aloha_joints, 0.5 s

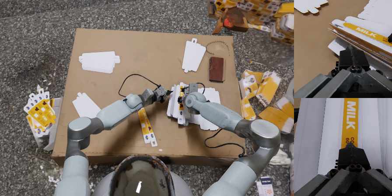R joints 14 47 -79 81 125 -19 35, 573 -213 47, 38 8 -92, -2 -100 -10, 0. L joints 6 -78 62 -48 -59 -4 13, 620 -155 52, 45 -76 -47, -86 -51 -1, 0. Camera 70 0 1389, 35 0 -94, 3 -100 1
[0.110, -1.365, 1.078, -0.836, -1.021, -0.078, 0.232, 0.00, 0.244, 0.822, -1.375, 1.422, 2.185, -0.339, 0.606, 0.00]

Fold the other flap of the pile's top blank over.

[0.135, -1.456, 1.085, -0.723, -1.016, -0.118, 0.261, 0.00, 0.235, 0.826, -1.379, 1.421, 2.186, -0.347, 0.595, 0.00]
